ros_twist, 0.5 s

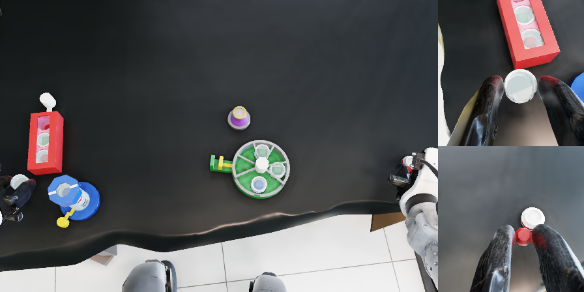R 325 -320 49, 75 -14 -64, -18 -98 1, 13. L 236 353 56, 69 -3 -72, -4 -100 0, 27. Camera 91 -8 723, 35 3 -94, 9 -100 0

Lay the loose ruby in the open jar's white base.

right_twist: {linear: {x: 0.001, y: -0.019, z: -0.020}, angular: {x: 0.00, y: 0.01, z: -0.06}}
right_gripper: {position: 0.008}
left_twist: {linear: {x: 0.007, y: -0.145, z: 0.142}, angular: {x: -0.25, y: -0.44, z: -0.35}}
left_gripper: {position: 0.000}
